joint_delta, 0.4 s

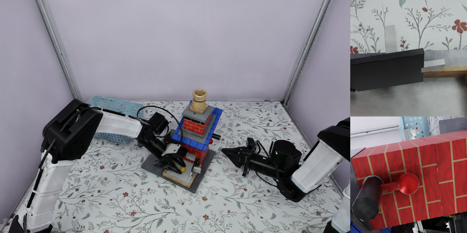R joints 28 103 17 78 -29 94, 293 -150 122, 54 83 -11, -17 -2 -99, 0. L joints -38 131 87 -27 52 73, 285 8 35, -33 -74 -59, -88 47 -10, 32. Camera -184 17 678, 77 1 -64, 1 -100 -1

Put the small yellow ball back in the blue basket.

L494506499529482477501
